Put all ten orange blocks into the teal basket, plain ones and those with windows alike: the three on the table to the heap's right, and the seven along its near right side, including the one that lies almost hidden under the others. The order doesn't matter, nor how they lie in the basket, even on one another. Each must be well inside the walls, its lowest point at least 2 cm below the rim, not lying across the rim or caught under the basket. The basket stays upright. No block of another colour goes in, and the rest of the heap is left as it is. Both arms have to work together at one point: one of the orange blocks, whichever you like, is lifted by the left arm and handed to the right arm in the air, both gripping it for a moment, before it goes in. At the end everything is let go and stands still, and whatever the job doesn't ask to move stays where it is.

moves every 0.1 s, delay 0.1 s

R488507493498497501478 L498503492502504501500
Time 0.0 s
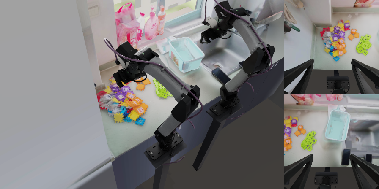C550 R598694517471586541581499559090 L487696436472587540582500557090

R476513486497493502478 L497506484503508502500
R467518481495491503488 L497508478505511502500
R465516479495492504500 L501504479507515504500
R464514480496493505500 L503502483508519505500
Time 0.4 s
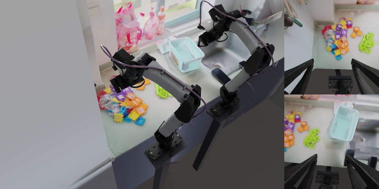C550 R591700513468588534576502565068 L484699430473587541583499556090

R463514479495494505500 L503503485509520505500
R463514479494495505500 L503504486509521504500
R463514480493496505500 L504505486509522504500
R462517481492496504500 L506504486509522504500
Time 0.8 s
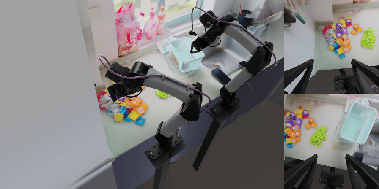C550 R580705506464589527569507572068 L482702421475584548588500547090

R461520480491497503500 L510502494508518502500
R461520480490498503500 L511501502506514501500
R461519479490499503500 L512499508505511499500
R462519480490500502500 L511498508504508498500
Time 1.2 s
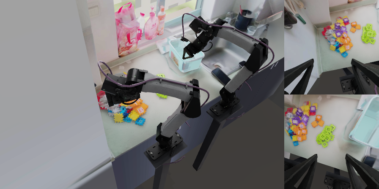C550 R569711499462591517565513575068 L481703417477581554593503536090

R461519479489500501500 L510499507504505497500
R462520479489501501500 L510498506504504497500
R462519478489502500500 L508498505503503497500
R461517478490503501500 L506499503502502498500
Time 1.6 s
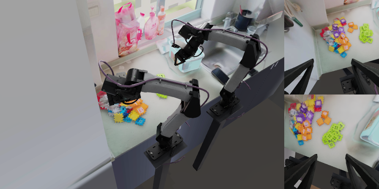C550 R557718493463593508563519575068 L482703418480580557595501532090

R461515478490503500500 L503499502
R459513479490504500500
R458511480490505501500
R459512479490505500500
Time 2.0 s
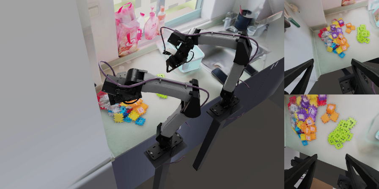C550 R546726486466594500565523572068 L484703418482579558595499531090

R461513479491505499500
R460514478491505498500
R461514478491505498500
R461515478491506497500
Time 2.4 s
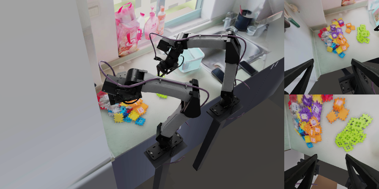C550 R534732479469595493568527568068 L484703419482579558595499531090

R462515477492506497500
R463515477492506496500
R464516476492506496500
R465517476492506495500
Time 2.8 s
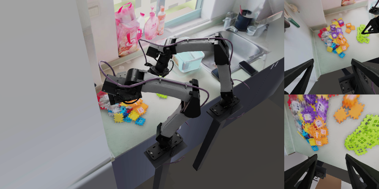C550 R522737473472595489571529564068 L484703419482579558595499530090

R468518476492506494500
R470521475493506493500
R472522476493505492500
R476522477494505492500
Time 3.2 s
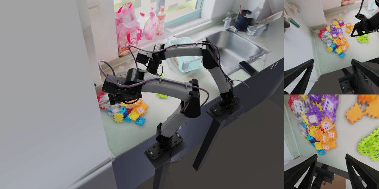C550 R509743467474595485575530559068 L484703419482579558595499530090

R484517482495504493500
R493518487495504494500
R498518490496503494500
R499519492496503495500
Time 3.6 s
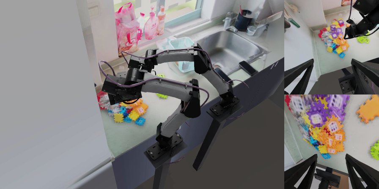C550 R502749462476596483578529556068 L484703419482579558595499530090

R498519492497502496500
R498516491497501496500
R497514492498501497500
R497514492498501497500
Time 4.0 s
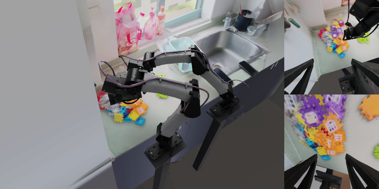C550 R501753461479596482580527554068 L484703419482579558595499531090

R497512493498501498500
R496511493
R496510494
R497509494
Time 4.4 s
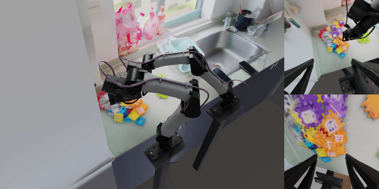C550 R501756461480596482581527553068 L483703419482579558595499531090

R499507494498500498500
R500505495498500498500
R500504495
R500504495
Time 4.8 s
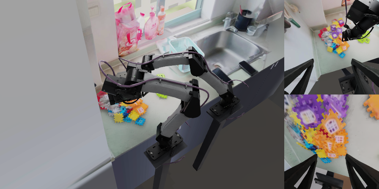C550 R500757460480596482581527552068 L483703419482579558595499531090

R501504495
R502503496
R501501498
hold
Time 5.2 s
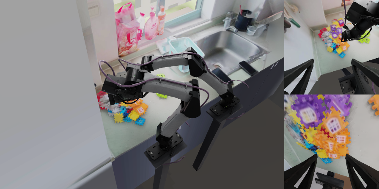C550 R499758459480596480581528552068 L483703419482579558595499531090

hold
R502501501
R502501501
hold
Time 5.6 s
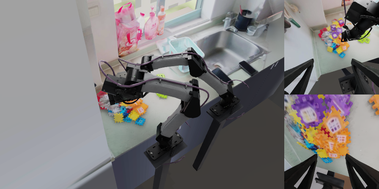C550 R499758459480596480581528552068 L483703419482579558595499531090

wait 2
R499508500
R497514499501500499500
R495519498
R495519497
R493514497
R492508498502501502500
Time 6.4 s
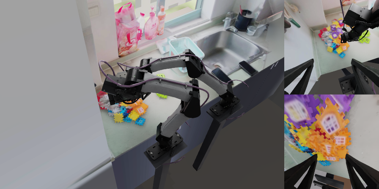C550 R500764458484597480582525552068 L483703419482579558595499531090

R491507499502501502500
R492509500
R492510500
R492506500
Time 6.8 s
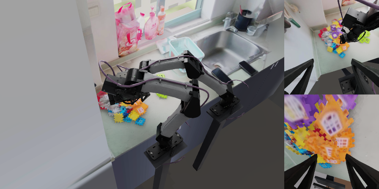C550 R499767457484597480582525552068 L483703419482579558595499531090

R493502501502501502500
R493498501502501503500
R493499501502500502500
R494499501502500502500
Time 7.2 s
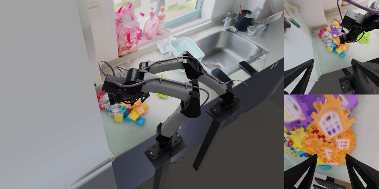C550 R499768457484597480582525551068 L483703419482579558595499531090

R495499501502500502500
R497500501
R498500501
R498500501
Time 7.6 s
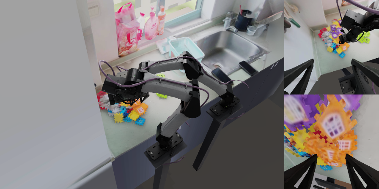C550 R498768457483597480582525551068 L483703419482579558595499531090

R498500501
R498500501
hold
hold
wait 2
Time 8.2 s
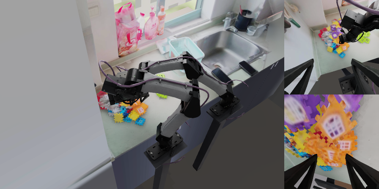C550 R497768457483597481582525552068 L483703419482579558595499531090

hold
hold
R502500499500500499460
R503500499500500499460
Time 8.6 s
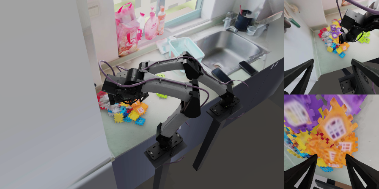C550 R496768458481597482582526552058 L483703419482579558595499531090

R504500499499500499460
R504500499499500499460
R504500499499500499460
R504500499499500498460
